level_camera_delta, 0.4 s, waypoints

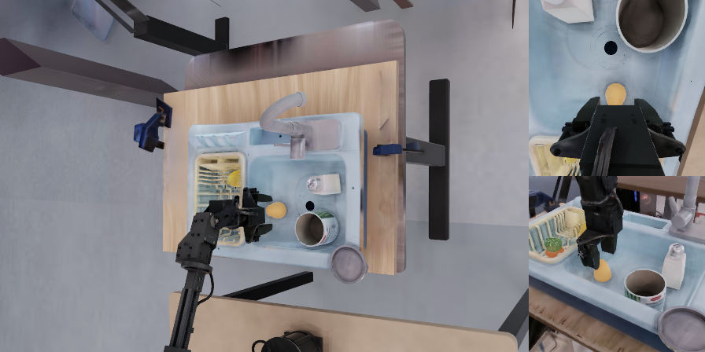R -522 736 -55, -1 100 2, 4 2 -100, 41. Camera 820, -58 82 2, 82 58 0

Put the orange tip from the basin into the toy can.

R498509500498507499501
